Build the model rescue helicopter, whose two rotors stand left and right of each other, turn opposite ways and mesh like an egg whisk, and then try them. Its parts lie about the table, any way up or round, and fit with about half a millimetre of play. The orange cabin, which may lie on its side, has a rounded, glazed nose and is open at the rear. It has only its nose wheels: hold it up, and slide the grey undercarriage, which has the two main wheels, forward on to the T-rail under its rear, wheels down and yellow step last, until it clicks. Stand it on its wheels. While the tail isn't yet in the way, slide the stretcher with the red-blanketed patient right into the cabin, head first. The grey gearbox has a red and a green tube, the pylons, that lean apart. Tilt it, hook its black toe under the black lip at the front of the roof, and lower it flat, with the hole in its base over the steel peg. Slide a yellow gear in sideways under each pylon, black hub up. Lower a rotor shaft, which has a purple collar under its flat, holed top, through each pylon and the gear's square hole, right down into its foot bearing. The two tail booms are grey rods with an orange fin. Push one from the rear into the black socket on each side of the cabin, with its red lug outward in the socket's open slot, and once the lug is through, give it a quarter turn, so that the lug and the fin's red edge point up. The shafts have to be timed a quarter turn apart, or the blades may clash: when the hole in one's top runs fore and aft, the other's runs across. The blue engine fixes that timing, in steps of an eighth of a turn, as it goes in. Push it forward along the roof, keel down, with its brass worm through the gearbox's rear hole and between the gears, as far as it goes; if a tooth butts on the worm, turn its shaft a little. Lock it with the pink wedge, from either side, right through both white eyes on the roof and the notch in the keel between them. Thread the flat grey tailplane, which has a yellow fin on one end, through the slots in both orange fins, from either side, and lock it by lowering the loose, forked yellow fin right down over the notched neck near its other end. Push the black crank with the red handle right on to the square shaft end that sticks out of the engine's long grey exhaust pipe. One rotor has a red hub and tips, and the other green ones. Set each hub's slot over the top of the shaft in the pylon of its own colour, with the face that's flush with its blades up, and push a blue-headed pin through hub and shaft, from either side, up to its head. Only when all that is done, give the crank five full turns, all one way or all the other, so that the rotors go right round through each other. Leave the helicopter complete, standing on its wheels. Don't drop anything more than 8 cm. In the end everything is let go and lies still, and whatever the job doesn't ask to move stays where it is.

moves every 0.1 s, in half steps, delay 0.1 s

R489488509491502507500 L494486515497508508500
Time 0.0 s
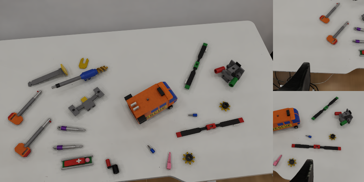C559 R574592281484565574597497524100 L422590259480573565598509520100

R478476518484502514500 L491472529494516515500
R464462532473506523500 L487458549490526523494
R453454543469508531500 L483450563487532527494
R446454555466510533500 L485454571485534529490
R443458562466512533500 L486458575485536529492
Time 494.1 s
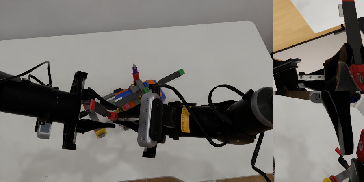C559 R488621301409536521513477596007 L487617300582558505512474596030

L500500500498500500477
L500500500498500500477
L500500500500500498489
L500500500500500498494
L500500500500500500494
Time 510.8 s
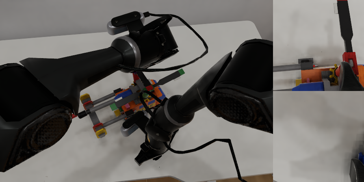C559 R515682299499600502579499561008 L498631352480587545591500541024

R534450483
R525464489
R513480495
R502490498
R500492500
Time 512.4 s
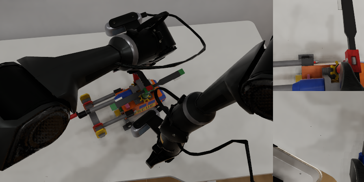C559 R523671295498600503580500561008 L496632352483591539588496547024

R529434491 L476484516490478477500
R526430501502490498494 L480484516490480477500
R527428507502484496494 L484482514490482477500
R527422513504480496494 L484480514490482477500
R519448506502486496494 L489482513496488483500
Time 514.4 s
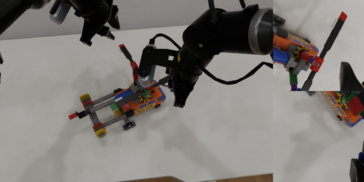C559 R524629328491598519519483597008 L482613362536591523538463585024

R494484556505470492494 L483438530505486468500
R491486563505466490494 L480428534506484464500
R493490552505472492494 L485440529505488472500
R494496558505470492494 L490460519506492485500
R491500567507466491494 L495480512505498494500
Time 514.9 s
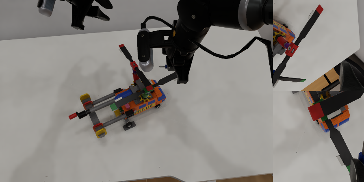C559 R523626339491597522500478598008 L479605366548583528524457587024

R494504554505472490494 L501488506
R488514555505470490494 L501490506
R484526561505468488494 L499492506
R484526555505472490494 L499492506
R480540540503478492494 L500494504
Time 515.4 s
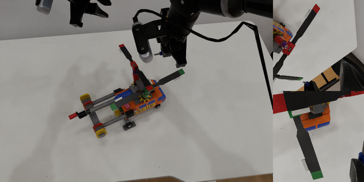C559 R520630353490596525477474594008 L480604366548583528524456587024

R475548526503482494494 L500496504
R472552519503484494494 L498498504
R472546519502488496494 L498498504
R472534515502490498494 L498498504
R471522509502492500494
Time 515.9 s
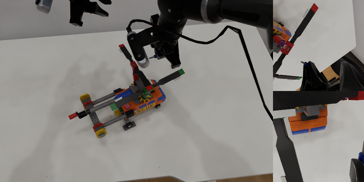C559 R518638356492597524469475592008 L479603367549582529524456586024

R474516503502494500494
R474512499
R474512497
R476512498
R476512500
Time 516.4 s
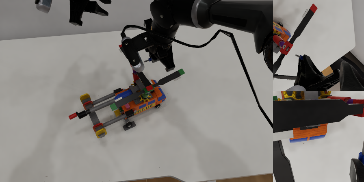C559 R514641355492597524466475591008 L479603367549582529524456586024

R478510500
R482508500
R488504503
R490502503
R492502503
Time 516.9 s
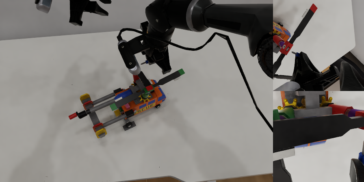C559 R513642355492597524466475591008 L479603367549582529524456586024

R492502503
R492502503
R492502503
R494502501
hold
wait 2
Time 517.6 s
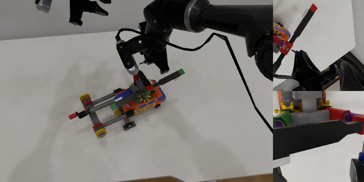C559 R511642355491597524466474590008 L479603367549582529524456586024

hold
R496500498
R491502493
R492500495
R494500497
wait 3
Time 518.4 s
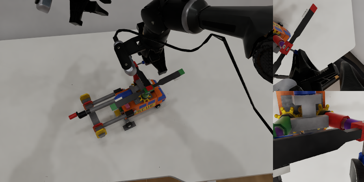C559 R510642355491596525466474590008 L479603367549582529524456586024

hold
R500502498
R500502496
R495502493
R489500493
R491500493
R496502496
hold
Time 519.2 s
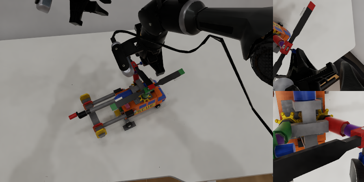C559 R509643354491596525466473590008 L479603367549582529524456586024

hold
hold
hold
R502500500498498500494
hold
R500500500498496500494
